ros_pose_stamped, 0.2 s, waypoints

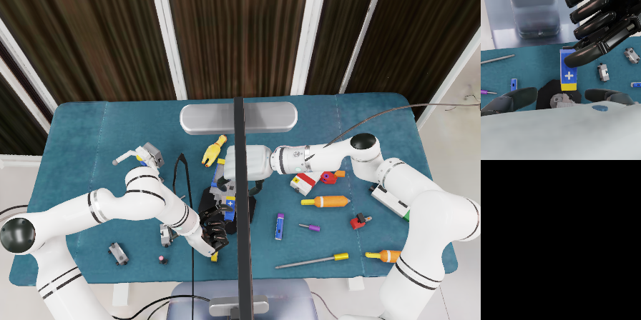R 352 -14 390, -28 19 -94, 15 98 16, 53, tips -12 91 130, -26 133 150, -24 69 86, -40 74 74, -55 78 62. L 313 10 344, 58 -76 -29, -27 16 -95, 27, tips -13 95 120, 3 121 150, 10 72 83, 28 75 80, 45 79 71. Camera -43 0 1238, 49 -2 -87, -6 -100 -1
right_pose: {position: {x: 0.3517, y: -0.0136, z: 0.3897}, orientation: {x: -0.063, y: -0.983, z: -0.089, w: 0.149}}
right_gripper: {position: 0.0533}
right_thumb: {thumb_x: -0.0118, thumb_y: 0.0906, thumb_z: 0.1295}
right_index: {index_x: -0.0257, index_y: 0.1329, index_z: 0.1502}
right_middle: {middle_x: -0.0238, middle_y: 0.0688, middle_z: 0.0859}
right_ring: {ring_x: -0.0395, ring_y: 0.0744, ring_z: 0.0735}
right_little: {little_x: -0.0554, little_y: 0.0776, little_z: 0.0621}
left_pose: {position: {x: 0.3132, y: 0.0100, z: 0.3441}, orientation: {x: -0.303, y: 0.744, z: -0.574, w: 0.157}}
left_gripper: {position: 0.0274}
left_thumb: {thumb_x: -0.0125, thumb_y: 0.0951, thumb_z: 0.1198}
left_index: {index_x: 0.0029, index_y: 0.1213, index_z: 0.1500}
left_middle: {middle_x: 0.0102, middle_y: 0.0724, middle_z: 0.0833}
left_ring: {ring_x: 0.0284, ring_y: 0.0753, ring_z: 0.0798}
left_little: {little_x: 0.0450, little_y: 0.0793, little_z: 0.0707}

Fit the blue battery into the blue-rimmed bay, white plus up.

right_pose: {position: {x: 0.3497, y: -0.0097, z: 0.3847}, orientation: {x: -0.062, y: -0.983, z: -0.075, w: 0.153}}
right_gripper: {position: 0.0501}
right_index: {index_x: -0.0257, index_y: 0.1330, index_z: 0.1502}
left_pose: {position: {x: 0.3089, y: 0.0027, z: 0.3475}, orientation: {x: -0.306, y: 0.747, z: -0.572, w: 0.148}}
left_gripper: {position: 0.0000}
left_thumb: {thumb_x: -0.0125, thumb_y: 0.0949, thumb_z: 0.1201}
left_index: {index_x: 0.0029, index_y: 0.1209, index_z: 0.1499}
